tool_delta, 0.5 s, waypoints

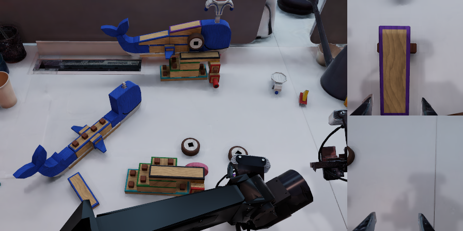R 341 539 333, -5 82 57, 100 -1 9, 40. L 157 632 277, 9 88 47, 98 -1 -17, 46. Camera 707, 1 77 64, 100 -1 0

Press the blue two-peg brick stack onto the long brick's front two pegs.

R500500500500500500499 L503497499501502501499
